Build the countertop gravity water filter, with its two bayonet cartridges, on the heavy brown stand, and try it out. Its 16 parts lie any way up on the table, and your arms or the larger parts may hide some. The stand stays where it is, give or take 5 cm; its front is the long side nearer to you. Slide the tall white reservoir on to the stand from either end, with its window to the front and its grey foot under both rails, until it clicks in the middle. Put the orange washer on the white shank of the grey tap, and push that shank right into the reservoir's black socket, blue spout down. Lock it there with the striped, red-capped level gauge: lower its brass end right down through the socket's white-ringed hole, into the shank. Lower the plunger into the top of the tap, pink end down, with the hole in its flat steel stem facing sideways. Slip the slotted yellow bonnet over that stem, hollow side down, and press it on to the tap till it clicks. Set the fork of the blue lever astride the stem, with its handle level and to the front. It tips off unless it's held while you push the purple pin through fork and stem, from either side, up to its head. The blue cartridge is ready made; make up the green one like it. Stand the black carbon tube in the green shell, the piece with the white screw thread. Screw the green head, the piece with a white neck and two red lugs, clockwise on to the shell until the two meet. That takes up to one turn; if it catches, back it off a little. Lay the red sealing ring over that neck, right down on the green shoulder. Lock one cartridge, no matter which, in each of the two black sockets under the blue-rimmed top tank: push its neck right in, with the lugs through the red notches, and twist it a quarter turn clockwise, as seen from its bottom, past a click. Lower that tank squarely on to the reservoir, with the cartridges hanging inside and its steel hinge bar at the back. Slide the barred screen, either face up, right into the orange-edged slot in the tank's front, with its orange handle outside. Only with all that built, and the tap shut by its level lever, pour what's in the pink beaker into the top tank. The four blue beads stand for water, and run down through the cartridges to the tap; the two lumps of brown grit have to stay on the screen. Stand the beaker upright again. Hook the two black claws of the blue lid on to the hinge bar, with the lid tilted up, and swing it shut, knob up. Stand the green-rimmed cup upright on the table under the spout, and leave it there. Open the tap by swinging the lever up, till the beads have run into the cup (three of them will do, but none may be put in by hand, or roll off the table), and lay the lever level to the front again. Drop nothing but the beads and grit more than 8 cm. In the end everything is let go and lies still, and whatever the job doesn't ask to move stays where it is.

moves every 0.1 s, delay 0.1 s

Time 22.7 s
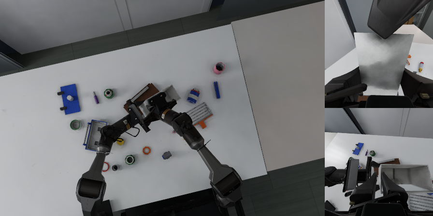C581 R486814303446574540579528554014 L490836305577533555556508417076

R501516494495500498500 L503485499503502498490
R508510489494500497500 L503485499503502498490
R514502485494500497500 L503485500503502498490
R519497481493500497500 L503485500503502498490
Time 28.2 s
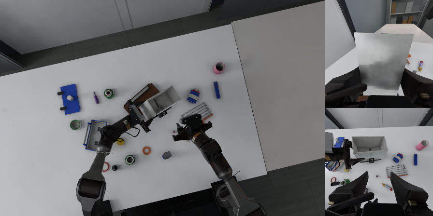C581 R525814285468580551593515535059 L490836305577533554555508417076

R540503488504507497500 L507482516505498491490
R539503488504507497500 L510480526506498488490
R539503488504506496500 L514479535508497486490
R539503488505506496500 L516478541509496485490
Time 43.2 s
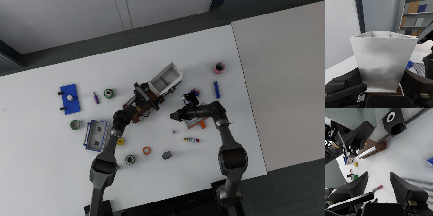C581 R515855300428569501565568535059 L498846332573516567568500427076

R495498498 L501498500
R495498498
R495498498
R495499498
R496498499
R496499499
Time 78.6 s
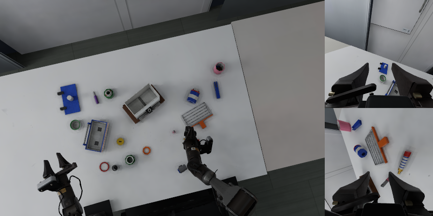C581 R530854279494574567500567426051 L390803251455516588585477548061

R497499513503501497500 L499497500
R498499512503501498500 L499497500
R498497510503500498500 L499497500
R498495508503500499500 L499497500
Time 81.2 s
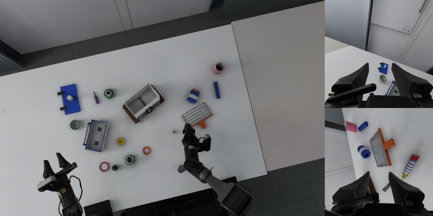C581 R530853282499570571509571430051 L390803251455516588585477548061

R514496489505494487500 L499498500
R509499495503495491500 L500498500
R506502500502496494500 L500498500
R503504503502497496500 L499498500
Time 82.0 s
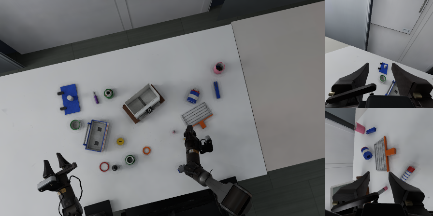C581 R534854281504565576526573437051 L390803251455516588585477548061

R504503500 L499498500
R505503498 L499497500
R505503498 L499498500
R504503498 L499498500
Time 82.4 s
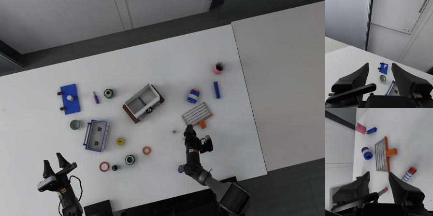C581 R534854282504564577527573437051 L390802251455516588585477548061

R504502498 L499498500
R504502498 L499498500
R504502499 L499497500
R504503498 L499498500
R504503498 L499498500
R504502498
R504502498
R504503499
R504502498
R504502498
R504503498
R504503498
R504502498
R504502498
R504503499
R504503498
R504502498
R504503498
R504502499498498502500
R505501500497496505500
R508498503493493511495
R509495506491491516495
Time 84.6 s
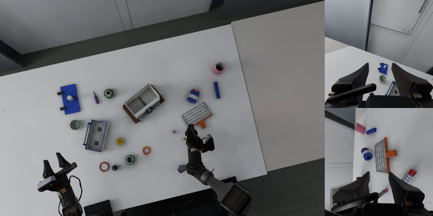C581 R536854283501565576525573437049 L390802251455516588585477547061

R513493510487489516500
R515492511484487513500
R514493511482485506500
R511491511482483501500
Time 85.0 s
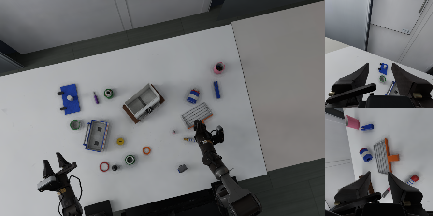C581 R541851288482574565520567429046 L390802251455516588585477547061

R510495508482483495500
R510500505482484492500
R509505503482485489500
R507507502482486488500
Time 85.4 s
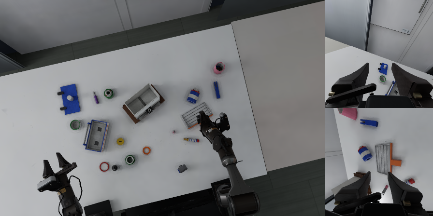C581 R544849292475585547537553424046 L390802251455516588585477547061

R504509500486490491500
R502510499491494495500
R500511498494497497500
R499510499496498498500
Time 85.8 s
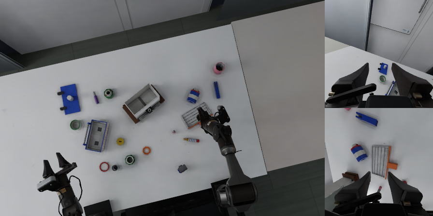C581 R546851293479592533550539423046 L390802251455516588585477547061

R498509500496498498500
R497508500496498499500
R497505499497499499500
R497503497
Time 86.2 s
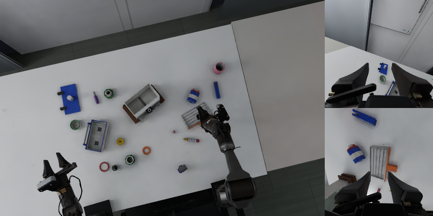C581 R546854294480593530552536422046 L390802251455516588585477547061

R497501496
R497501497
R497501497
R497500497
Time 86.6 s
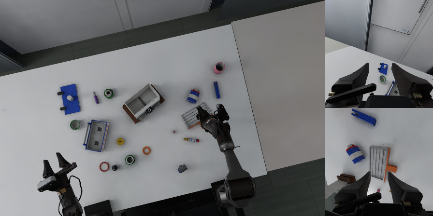C581 R546854294481594530552535422046 L390802251455516588585477547061

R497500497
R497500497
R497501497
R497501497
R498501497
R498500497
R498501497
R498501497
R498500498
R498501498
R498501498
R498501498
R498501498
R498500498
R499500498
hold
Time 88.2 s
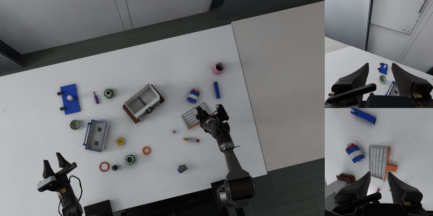C581 R546855294481594529552535422046 L390802251455516588585477547061

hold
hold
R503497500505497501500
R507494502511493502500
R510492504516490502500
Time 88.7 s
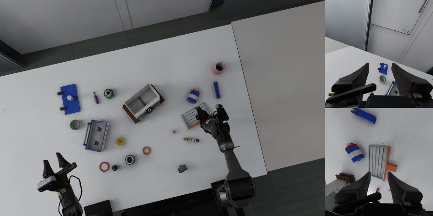C581 R546855293480593530554536424046 L390802251455516588585477547061

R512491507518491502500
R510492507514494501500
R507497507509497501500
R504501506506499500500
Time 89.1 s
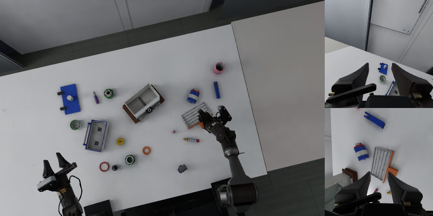C581 R548853295473587541560548436046 L390802251455516588585477547061

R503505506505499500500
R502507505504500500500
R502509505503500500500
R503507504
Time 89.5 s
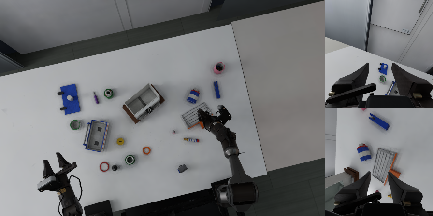C581 R547854296472585544561552440046 L390802251455516588585477547061

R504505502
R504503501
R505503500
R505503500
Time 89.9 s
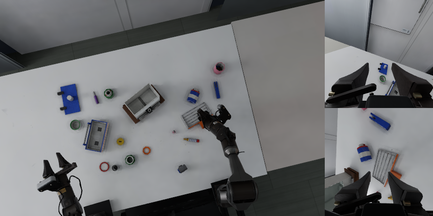C581 R547854297471584545561553440046 L390802251455516588585477547061

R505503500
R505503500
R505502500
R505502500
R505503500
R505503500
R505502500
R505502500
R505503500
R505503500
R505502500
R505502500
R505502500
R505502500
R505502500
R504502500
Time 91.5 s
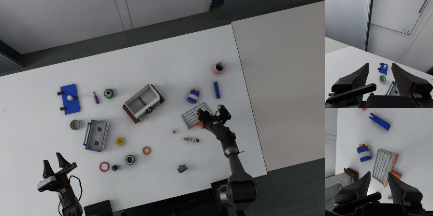C581 R548855297471585545561552440046 L390802251455516588585477547061

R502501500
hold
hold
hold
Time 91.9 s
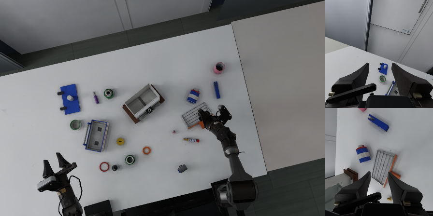C581 R548855297472585545560552440046 L390802251455516588585477547061

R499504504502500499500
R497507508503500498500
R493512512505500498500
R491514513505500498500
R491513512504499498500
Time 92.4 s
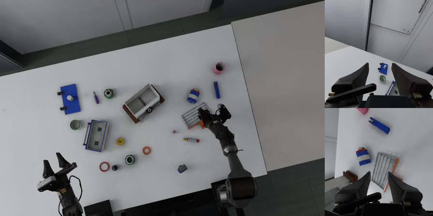C581 R548858300474583549561553441046 L390802251455516588585477547061

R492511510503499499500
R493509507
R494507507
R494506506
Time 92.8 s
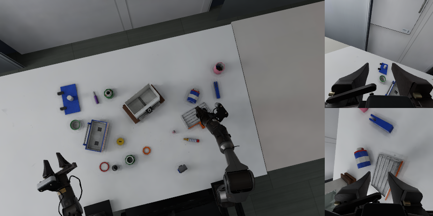C581 R546862303475582551561554442046 L390802251455516588585477547061

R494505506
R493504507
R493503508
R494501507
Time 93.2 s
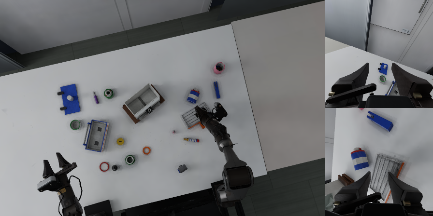C581 R546865304476583551561554442046 L390802251455516588585477547061

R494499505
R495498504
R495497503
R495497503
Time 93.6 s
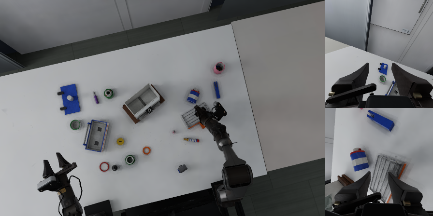C581 R546866305476582551561554442046 L390802251455516588585477547061

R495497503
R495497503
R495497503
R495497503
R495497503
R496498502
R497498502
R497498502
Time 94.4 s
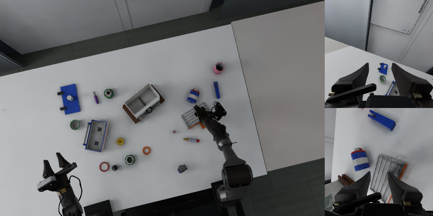C581 R545865305475582551561554442046 L390802251455516588585477547061

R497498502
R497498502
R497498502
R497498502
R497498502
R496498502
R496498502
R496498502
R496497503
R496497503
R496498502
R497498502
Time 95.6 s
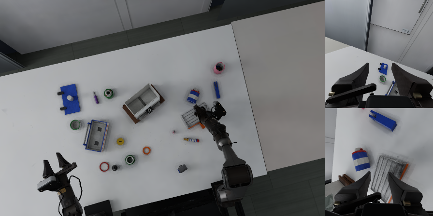C581 R545865305475582551561554442046 L390802251455516588585477547061

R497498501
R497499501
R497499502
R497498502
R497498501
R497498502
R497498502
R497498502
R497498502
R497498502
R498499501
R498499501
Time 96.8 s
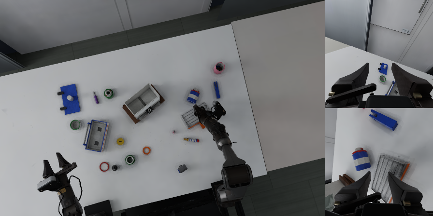C581 R544865306475582552561555443046 L390802251455516588585477547061

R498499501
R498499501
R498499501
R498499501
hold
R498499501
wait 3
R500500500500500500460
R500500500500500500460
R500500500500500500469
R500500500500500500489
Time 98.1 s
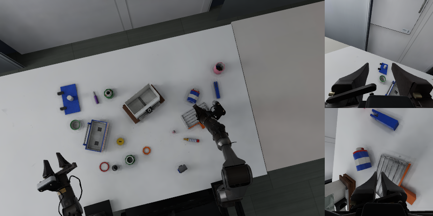C581 R544865306475582552561555443006 L390802251455516588585477547061

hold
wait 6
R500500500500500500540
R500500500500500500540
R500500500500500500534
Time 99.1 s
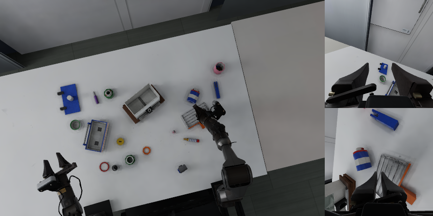C581 R544865306475582552561555443021 L390802251455516588585477547061

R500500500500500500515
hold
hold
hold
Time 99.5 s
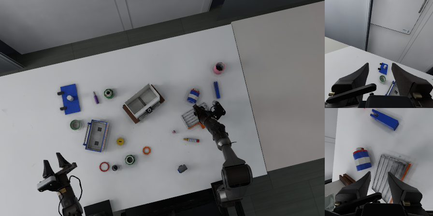C581 R544865306475582552561555443045 L390802251455516588585477547061

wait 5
R502495497
R503490494
R507476485
R510464477
R511462464492500502500
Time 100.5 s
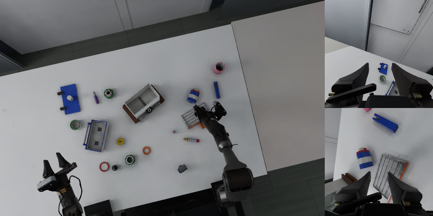C581 R545860304475581553562555444045 L390802251455516588585477547061

R508464454484500503500
R503474449479501503500
R500480451480501502500
R499485461484502502500
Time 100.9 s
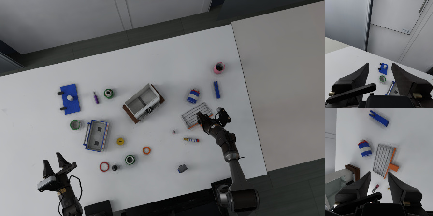C581 R546848290472587539561548437045 L390802251455516588585477547061

R496488461485501503500
R493489459484501503500
R492490462485501503500
R490492461485501503500
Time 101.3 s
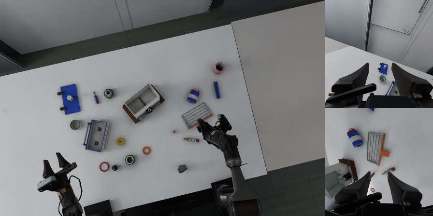C581 R544844278469592524558538428045 L390802251455516588585477547061

R489493458484500503500
R490494462486500503500
R489496460485500503500
R487498456483500503500
